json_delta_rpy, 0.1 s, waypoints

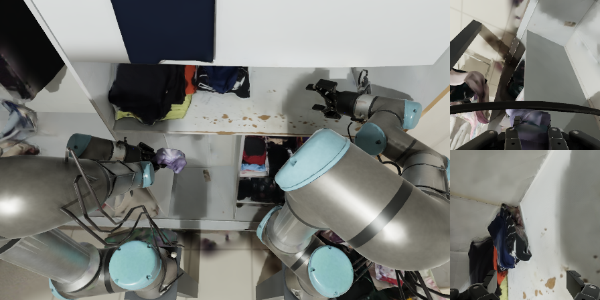R 548 -259 148, 60 65 -46, -18 -45 -87, 87. L 375 270 -41, 25 -62 -75, 91 41 -3, 30. Camera -87 20 842, 51 1 -86, 3 -100 0

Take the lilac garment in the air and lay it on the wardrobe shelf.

{"right": {"position": {"x": 0.1, "y": 0.6, "z": 0.3}, "rotation": {"roll": 0.0, "pitch": 0.1, "yaw": 0.1}}, "left": {"position": {"x": -27.1, "y": 94.2, "z": -43.8}, "rotation": {"roll": -7.4, "pitch": 1.1, "yaw": 2.5}, "grip": 0.00}}
